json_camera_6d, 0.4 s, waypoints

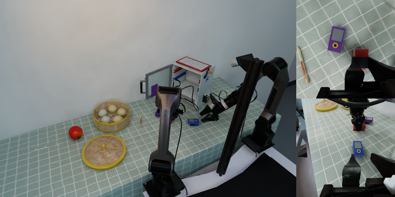R 315 107 1207, -76 52 39, 3 -57 82, 51. L 129 115 1257, 4 57 82, 100 6 -8, 36. Camera 841, 0 -82 -58
{"right": {"position": [0.315, 0.107, 1.207], "rotation": [-0.652, -0.632, -0.418, 0.026, -0.570, 0.821], "gripper": 0.051}, "left": {"position": [0.129, 0.115, 1.257], "rotation": [0.093, -0.818, 0.568, 0.995, 0.056, -0.082], "gripper": 0.036}}

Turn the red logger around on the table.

{"right": {"position": [0.315, 0.107, 1.207], "rotation": [-0.653, -0.633, -0.417, 0.026, -0.568, 0.822], "gripper": 0.052}, "left": {"position": [0.128, 0.114, 1.259], "rotation": [0.089, -0.820, 0.565, 0.995, 0.053, -0.079], "gripper": 0.000}}
